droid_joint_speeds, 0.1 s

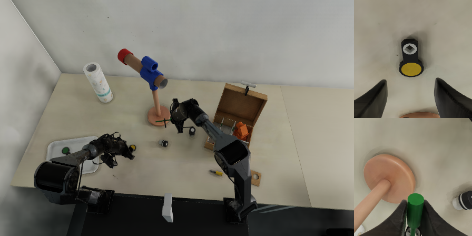R joints 37 116 -93 10 50 105, 384 1 132, 24 31 -92, -93 -22 -31, 15. L joints -8 85 -26 -41 18 -114, 248 220 57, 33 -24 -91, 60 80 0, 51. Camera -97 -41 1021, 48 2 -88, 6 -100 1

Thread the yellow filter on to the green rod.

[0.00, 0.00, 0.00, 0.00, 0.00, 0.00, 1.00, -0.09, 0.36, -0.02, -0.66, -0.29, 0.53, 0.48]
